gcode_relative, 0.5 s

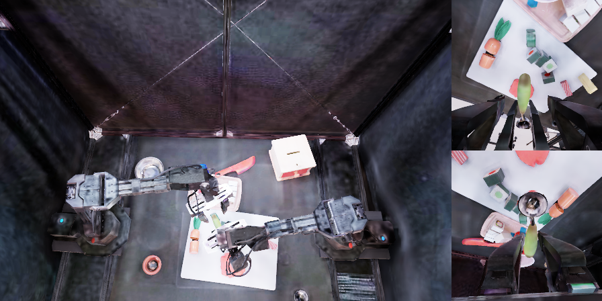R -28 3 174, 22 11 -97, -50 87 -2, 19. L 19 24 209, -23 -14 -96, 50 -87 1, 55. Camera -212 3 1242, 42 -1 -91, 2 -100 2

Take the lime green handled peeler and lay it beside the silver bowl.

T1 G91 G1 X0.7 Y0.0 Z-0.1 A0.0 B0.0 C0.0 S0.0
T2 G91 G1 X-3.7 Y-2.4 Z-25.8 A0.1 B0.5 C0.1 S53.9
